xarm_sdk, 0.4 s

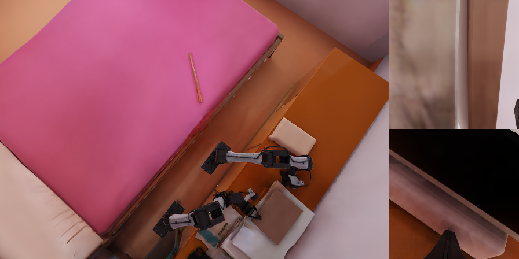R -432 -351 346, -27 82 -51, 86 44 26, 0. L -371 -108 423, -100 -3 -9, -9 0 100, 98. Camera 56 -87 1728, 12 -15 -98, -79 -62 0
right.set_servo_cartesian([-432.2, -351.0, 346.3, 153.6, -55.0, 139.4])
right.set_gripper_position(0)
left.set_servo_cartesian([-370.9, -108.1, 423.2, 95.0, -0.4, -88.1])
left.set_gripper_position(850)

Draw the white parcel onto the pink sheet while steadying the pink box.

right.set_servo_cartesian([-438.1, -346.0, 346.7, 155.9, -55.1, 138.0])
left.set_servo_cartesian([-376.4, -107.5, 414.3, 95.5, 0.8, -88.0])
